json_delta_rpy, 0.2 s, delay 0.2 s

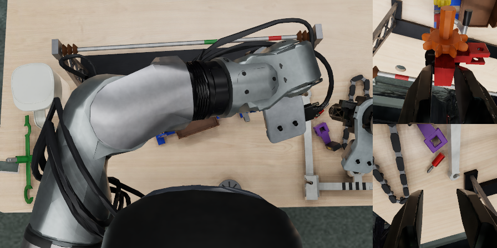R 271 -256 91, 30 14 -94, 15 97 19, 32. L 295 -74 233, 26 8 -96, -33 94 -1, 20. Camera 109 20 821, 18 0 -98, 2 -100 0

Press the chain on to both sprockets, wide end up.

{"right": {"position": {"x": -1.4, "y": -5.2, "z": -7.6}, "rotation": {"roll": -1.6, "pitch": 0.5, "yaw": -0.5}, "grip": 0.40}, "left": {"grip": 0.00}}
